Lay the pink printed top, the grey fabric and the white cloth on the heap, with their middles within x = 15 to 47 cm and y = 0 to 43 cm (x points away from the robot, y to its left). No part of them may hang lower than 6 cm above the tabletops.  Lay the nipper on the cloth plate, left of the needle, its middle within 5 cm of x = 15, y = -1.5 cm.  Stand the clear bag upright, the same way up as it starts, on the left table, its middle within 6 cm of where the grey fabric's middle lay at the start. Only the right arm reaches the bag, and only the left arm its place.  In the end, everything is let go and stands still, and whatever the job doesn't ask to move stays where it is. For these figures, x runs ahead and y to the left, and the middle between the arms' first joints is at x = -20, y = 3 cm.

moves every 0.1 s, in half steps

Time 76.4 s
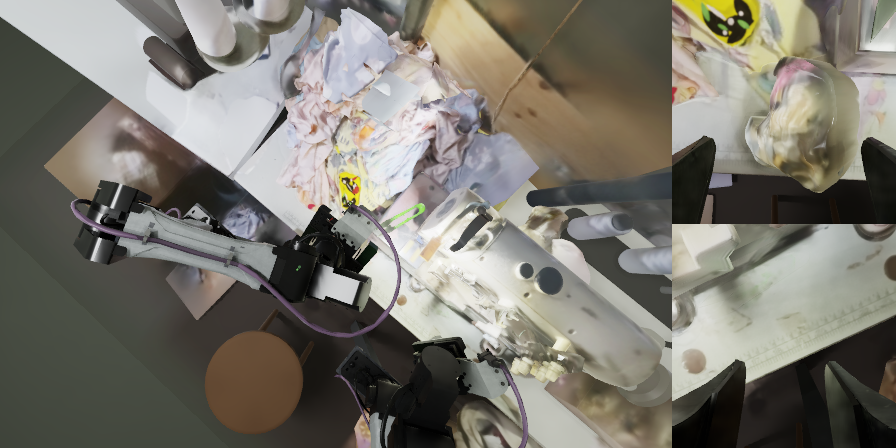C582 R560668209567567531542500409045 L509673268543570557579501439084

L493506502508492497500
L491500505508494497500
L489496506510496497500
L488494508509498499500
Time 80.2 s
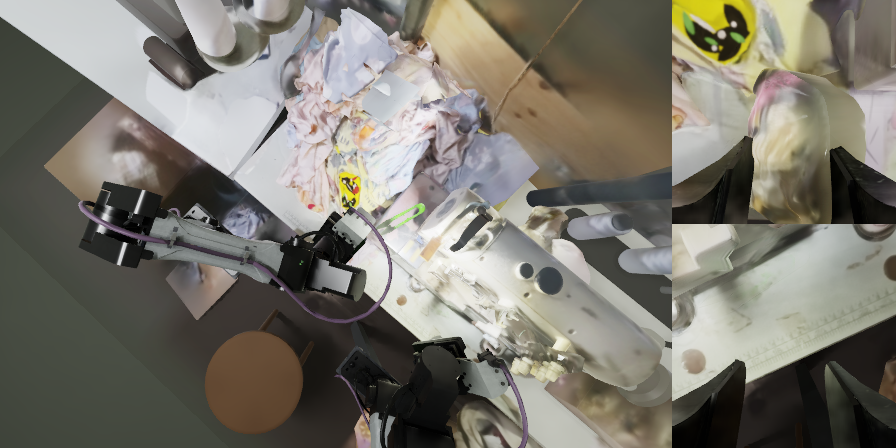C582 R560668209567567531542500409045 L510684272547565560577503436037

L503464499492500503463
L498444499493500502466
L496430500493500502471
L498446499494500500478
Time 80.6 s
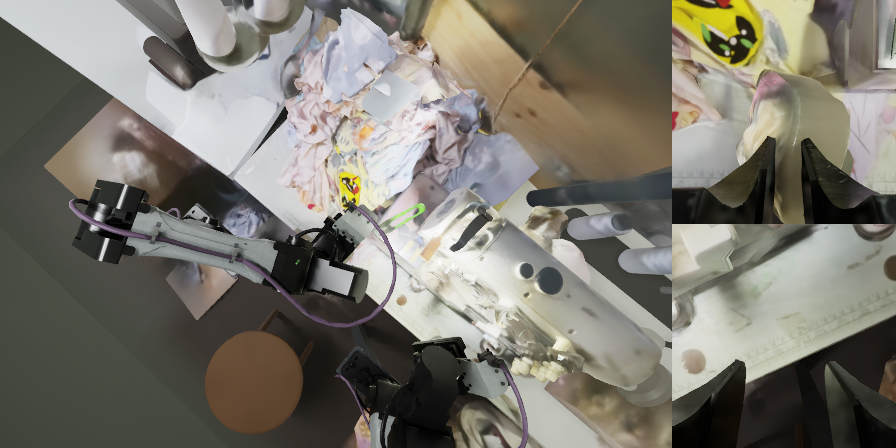C582 R560668209567567531542500409045 L510676272547566559577503436009

L500470500494500500487
L499492502
hold
hold
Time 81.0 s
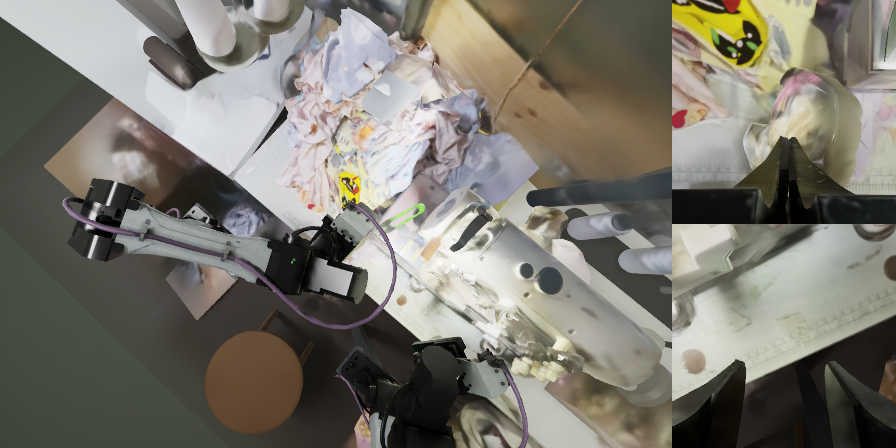C582 R560668209567567531542500409045 L509674272546566559577504436000

L506500500
L500500500500500500500
L500500500
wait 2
L497500501500512500540
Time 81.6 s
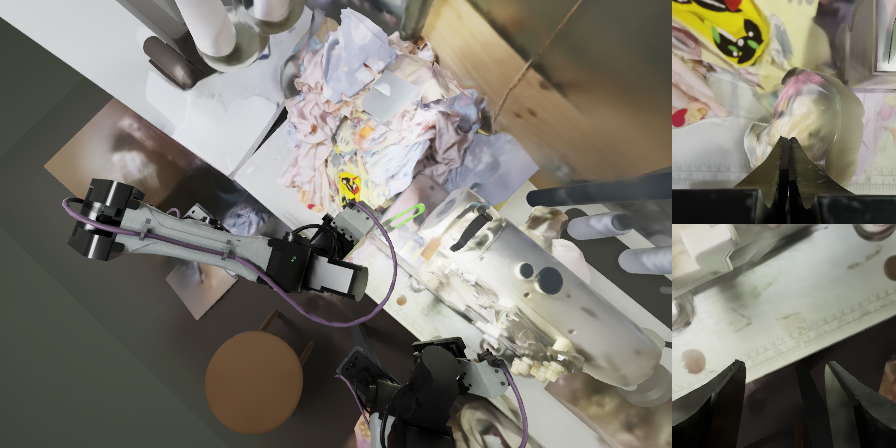C582 R560668209567567531542500409045 L509674272546567558577503436006

L497502501500524500540
L496504500498534499540
L497510501498538499540
L506512496500530500539
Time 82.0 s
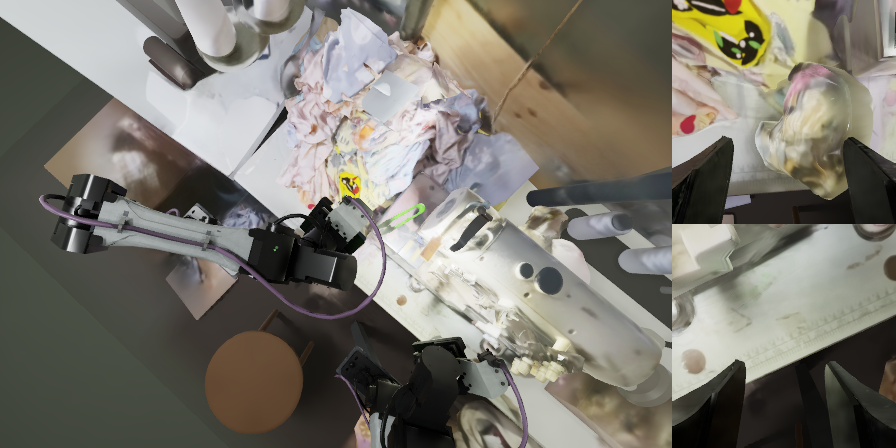C582 R560668209567567531542500409045 L506673273552568552569502427072

L511510494501522498521
L514510492501514498500
L509512495501510498500
L508510497501506498500
